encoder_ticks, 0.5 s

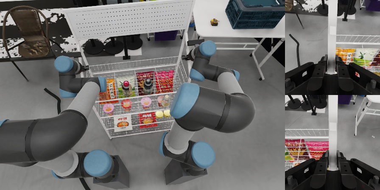R joints -204 -87 119 -153 -75 -24, 592 -299 218, 54 4 -84, 6 -100 0, 15. L joints -182 -90 124 -157 -87 -4, 550 380 218, 55 3 -83, 6 -100 1, 15. Camera -153 44 1059, 51 -3 -86, -7 -100 -1
-275,1060,3406,312,1192,1779,15,-18,1027,3454,260,1053,1998,15

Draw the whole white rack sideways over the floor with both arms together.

-274,1059,3408,309,1192,1782,30,-18,1027,3456,256,1054,2000,30
